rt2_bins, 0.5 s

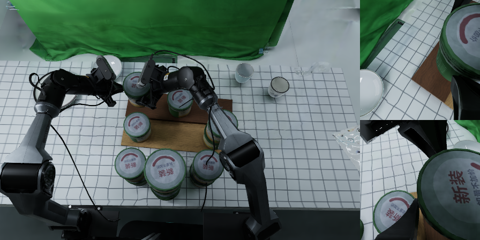R 421 98 194, 16 71 -69, 98 -21 1, 94. L 419 177 198, 37 -57 -73, -85 -53 -1, 0. Camera 12 -29 938, 38 0 -93, 4 -100 2

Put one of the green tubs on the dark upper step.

0 141 139 92 128 129 143 117 140 137 92 133 132 128 255
